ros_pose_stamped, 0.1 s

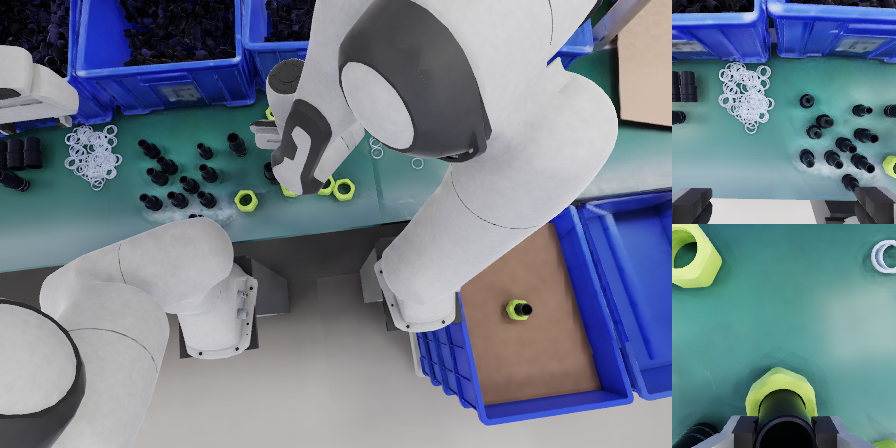R 283 -9 69, 0 -1 -100, -17 -98 1, 29. L 279 424 303, 0 0 -100, 2 -100 0, 78. Camera -81 -36 865, 22 -3 -97, -12 -99 0
right_pose: {position: {x: 0.2833, y: -0.0087, z: 0.0691}, orientation: {x: 0.996, y: -0.087, z: 0.001, w: 0.004}}
right_gripper: {position: 0.0292}
left_pose: {position: {x: 0.2790, y: 0.4240, z: 0.3032}, orientation: {x: -1.000, y: -0.012, z: 0.001, w: 0.002}}
left_gripper: {position: 0.0779}

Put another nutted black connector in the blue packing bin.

right_pose: {position: {x: 0.2830, y: -0.0077, z: 0.0763}, orientation: {x: 0.996, y: -0.087, z: -0.001, w: 0.002}}
right_gripper: {position: 0.0193}
left_pose: {position: {x: 0.2791, y: 0.4241, z: 0.3030}, orientation: {x: -1.000, y: -0.012, z: 0.001, w: 0.002}}
left_gripper: {position: 0.0780}
